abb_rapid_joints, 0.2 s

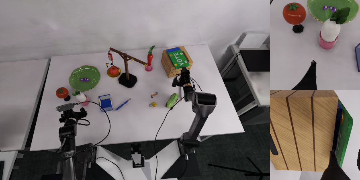R joints -13 112 -42 -9 -63 -86, 481 -366 149, 100 -6 -5, 5 0 100, 33. L joints 11 35 -32 4 42 -6, 208 342 204, 73 17 -66, 22 -98 -1, 76. Camera -148 1 1034, 49 -1 -87, -7 -100 -3
T_ROB_R: MoveAbsJ [-13.1,111.7,-42.0,-9.3,-62.6,-85.8], vmax, fine, tool0;
T_ROB_R: g_MoveTo 33.0;
T_ROB_L: MoveAbsJ [11.1,34.6,-31.5,4.4,41.7,-5.5], vmax, fine, tool0;
T_ROB_L: g_MoveTo 76.1;

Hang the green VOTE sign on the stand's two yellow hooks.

T_ROB_R: MoveAbsJ [-12.4,113.4,-46.4,-8.8,-59.7,-85.6], vmax, fine, tool0;
T_ROB_R: g_MoveTo 31.7;
T_ROB_L: g_MoveTo 76.9;
